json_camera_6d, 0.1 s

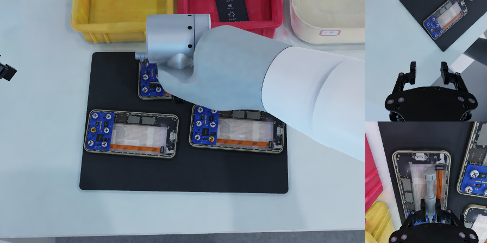R -5 -70 909, 1 14 99, 1 99 -14, 15. L -256 -81 715, 41 30 86, 68 53 -51, 39. Camera 861, -8 -32 -94
{"right": {"position": [-0.005, -0.070, 0.909], "rotation": [1.000, -0.008, -0.012, 0.006, 0.990, -0.144], "gripper": 0.015}, "left": {"position": [-0.256, -0.081, 0.715], "rotation": [0.610, -0.792, -0.013, 0.676, 0.529, -0.512], "gripper": 0.039}}

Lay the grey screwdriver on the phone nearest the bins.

{"right": {"position": [-0.005, -0.070, 0.910], "rotation": [1.000, -0.008, -0.012, 0.007, 0.990, -0.143], "gripper": 0.028}, "left": {"position": [-0.256, -0.081, 0.715], "rotation": [0.610, -0.793, -0.012, 0.677, 0.528, -0.513], "gripper": 0.040}}
